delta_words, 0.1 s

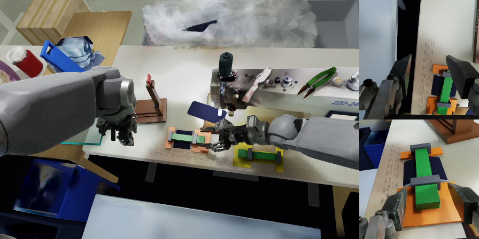R -55 835 339, -88 45 17, 19 1 98, 55. L -267 695 297, -14 99 2, 9 -1 100, 44. Camera 870, -15 88 45, 99 16 0

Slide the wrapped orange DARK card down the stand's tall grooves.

R left 2 down 8 tipaway 0 close 1 L right 0 open 1
